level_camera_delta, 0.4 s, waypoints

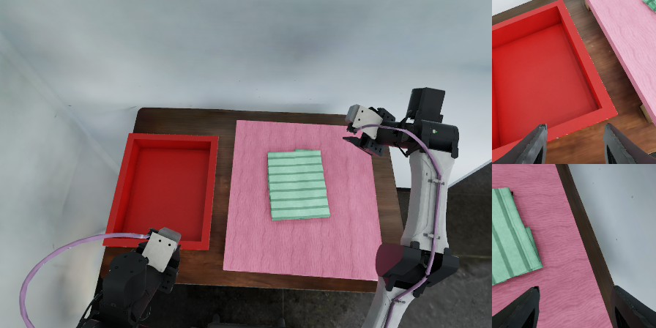R 275 685 427, -53 66 53, 37 -38 85, 50. L -176 707 132, 19 65 74, 92 14 -36, 40. Camera 951, 0 90 43, 100 0 0

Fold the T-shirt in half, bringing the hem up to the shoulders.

done
